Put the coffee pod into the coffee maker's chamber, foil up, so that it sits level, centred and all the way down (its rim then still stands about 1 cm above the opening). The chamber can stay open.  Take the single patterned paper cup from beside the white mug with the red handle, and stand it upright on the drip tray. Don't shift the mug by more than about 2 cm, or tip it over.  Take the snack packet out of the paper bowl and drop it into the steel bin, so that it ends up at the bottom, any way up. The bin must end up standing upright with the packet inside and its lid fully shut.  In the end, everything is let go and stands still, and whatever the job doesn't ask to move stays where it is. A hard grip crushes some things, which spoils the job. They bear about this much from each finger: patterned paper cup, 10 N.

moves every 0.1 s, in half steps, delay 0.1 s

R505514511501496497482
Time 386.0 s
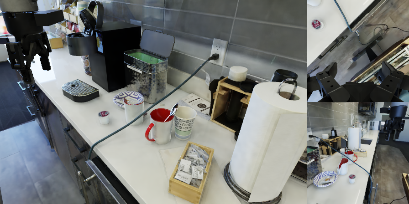C531 R426560374500600498501498400085

R511528524503490493482
R524560553506478484482
R535592577509468477490
R546620603512458471489
R553642621515450467500
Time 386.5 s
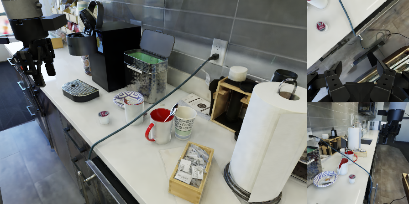C531 R429565379506600501508500400067

R556654633515446464500
R557660639515444464500
R557664642517444463500
R557666642516442462500
R553662637515444464500
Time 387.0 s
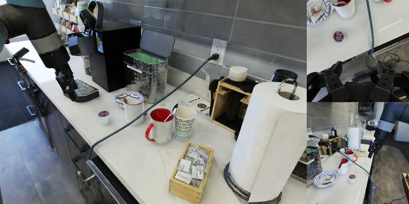C531 R439587398523596513535504406067

R551658633515446464500
R543640617513452468500
R536624602512456471500
R526598578509466477500
R519576559506474484500
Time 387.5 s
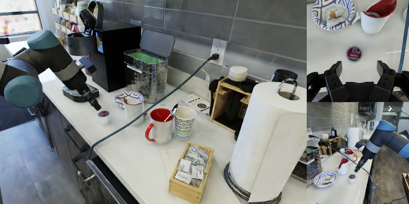C531 R448609418535589528559502419067

R509552540504484491500
R502534522501490494500
R498520511501494497500
R496514505
R494510502
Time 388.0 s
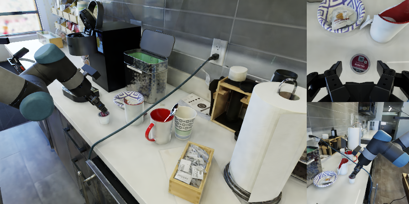C531 R450616424538586533566500425067

R494508502
R494506499
R496504500
hold
hold
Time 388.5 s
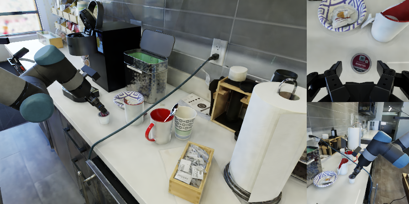C531 R450617424538586533566500425067

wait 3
R508508502
R515518502
R520532506
R524542508
R523540509
R520538509
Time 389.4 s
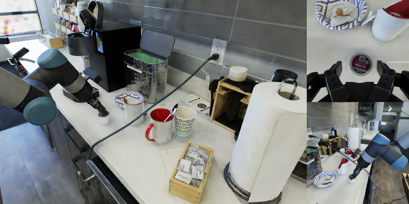C531 R451621425537587533567500425067

R516526506
R512514504
R509506504
R508500502
R507498500
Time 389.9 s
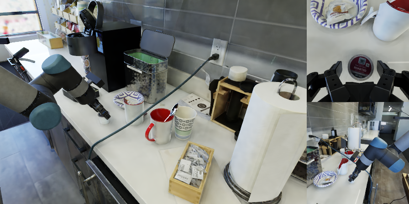C531 R452625425537587533567500425067

R507498500
R507496500
R504498500
hold
hold
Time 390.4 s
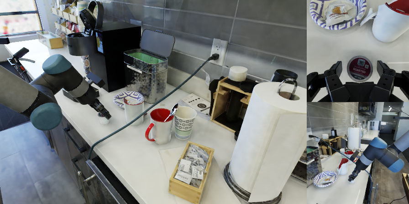C531 R453625426537587533566500425067

hold
hold
R500500500498500501460
R498500501498500501460
R500500500500500500460
hold
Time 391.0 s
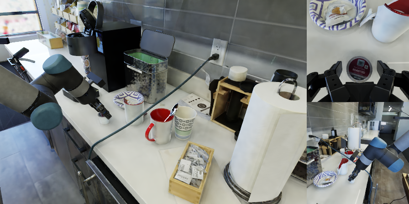C531 R453624425537587533566500425063

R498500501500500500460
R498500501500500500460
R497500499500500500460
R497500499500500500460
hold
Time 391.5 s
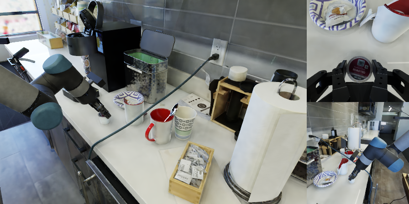C531 R453624425537587533566500425047

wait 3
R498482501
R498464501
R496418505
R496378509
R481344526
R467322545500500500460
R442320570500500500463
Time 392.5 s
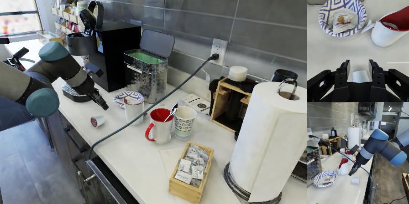C531 R452612427537587533566500425033

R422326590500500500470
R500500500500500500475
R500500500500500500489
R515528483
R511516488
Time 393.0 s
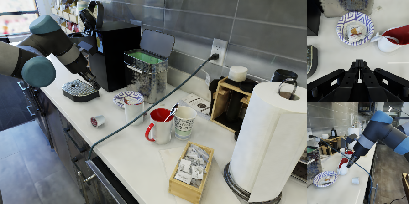C531 R447598433537587533566500425001

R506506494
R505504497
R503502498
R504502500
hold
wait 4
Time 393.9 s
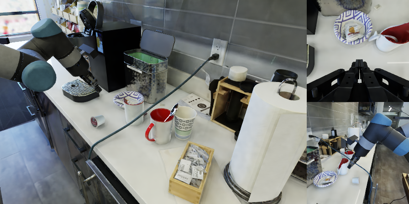C531 R448599432537587533566500425001

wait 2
R498500497505510504540
R496504493511520507540
R492510484526544519540
R487518475537566529540
R483524466550586537540
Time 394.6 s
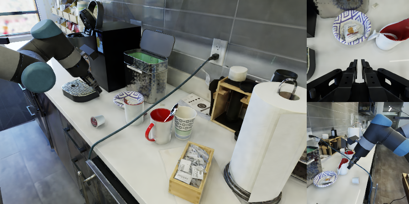C531 R448600431537587534560506420016

R480528461558602544540
R478530457564612549529
R477532456568618552526
R477534456569620553522
R477536456569620556511
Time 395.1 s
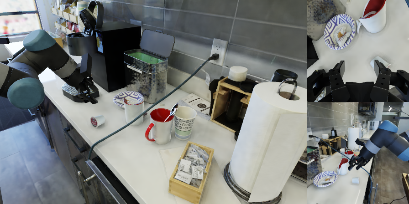C531 R445604426537584540508540409060

R479538456570620558500
R480540458569618560500
R483542461571616564500
R485544462572616565500
R487546465572614568500
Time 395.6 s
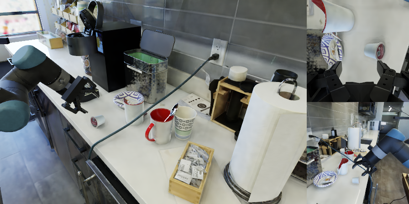C531 R443610420539580546443560444067

R489548467573612570500
R490552469574610572500
R491552470574608572500
R492552472572604568500
R491552475568598566500
